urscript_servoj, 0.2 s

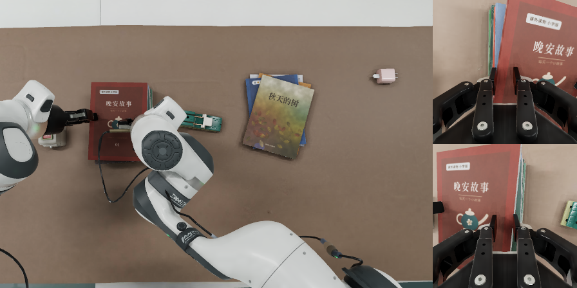R joints 46 48 -2 -68 1 144 45, 610 217 88, 34 34 -88, 7 -94 -34, 26. L joints 1 12 -4 -120 -32 141 16, 622 370 78, 21 -33 -92, 10 -93 36, 26. Camera 455 11 861, 11 0 -99, -1 -100 0
servoj([0.7968, 0.8325, -0.0340, -1.1910, 0.0167, 2.5212, 0.7812]) # right
rq_move(179) # right
servoj([0.0110, 0.2010, -0.0661, -2.1026, -0.5524, 2.4564, 0.2811]) # left
rq_move(179) # left

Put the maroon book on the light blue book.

servoj([0.7996, 0.9092, -0.0098, -1.0985, 0.0366, 2.5556, 0.7831]) # right
servoj([0.0014, 0.1612, -0.0961, -2.1492, -0.6169, 2.4525, 0.3048]) # left
